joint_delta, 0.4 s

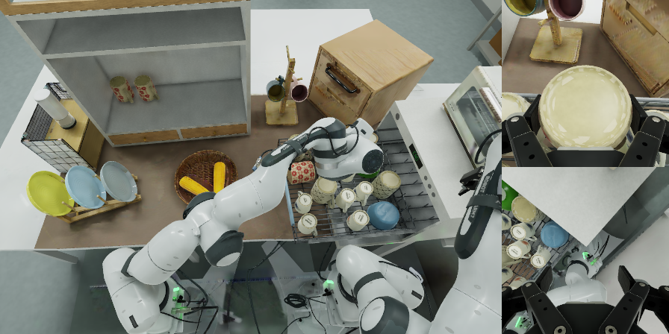R joints -34 -46 -10 -115 -9 69 4, 137 -585 431, -1 0 -100, -73 -68 1, 88. L joints -62 51 -10 -41 57 106 -81, 523 -309 250, 77 6 -64, 9 -100 1, 80. Camera -89 18 1090, 49 -2 -87, -5 -100 0

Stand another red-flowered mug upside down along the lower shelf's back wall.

R500500500500500500500501 L549362492344488524502459
